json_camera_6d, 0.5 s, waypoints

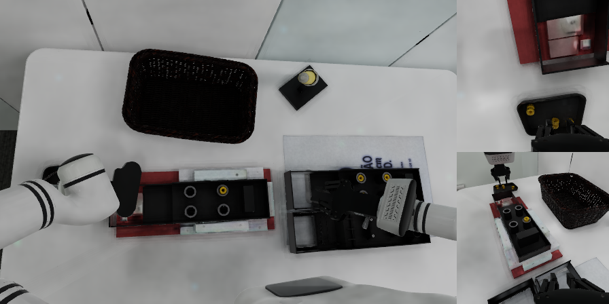R 201 96 782, -75 -11 65, 36 -90 25, 15. L -352 89 756, -49 14 86, -11 97 -22, 22. Camera 858, 14 -22 -97
{"right": {"position": [0.201, 0.096, 0.782], "rotation": [-0.561, -0.422, -0.713, 0.357, -0.900, 0.252], "gripper": 0.015}, "left": {"position": [-0.352, 0.089, 0.756], "rotation": [0.865, 0.203, 0.459, -0.110, 0.969, -0.221], "gripper": 0.022}}

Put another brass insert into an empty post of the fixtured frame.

{"right": {"position": [0.201, 0.096, 0.782], "rotation": [-0.561, -0.421, -0.713, 0.357, -0.900, 0.251], "gripper": 0.016}, "left": {"position": [-0.383, 0.091, 0.767], "rotation": [0.833, 0.250, 0.493, -0.147, 0.960, -0.237], "gripper": 0.021}}
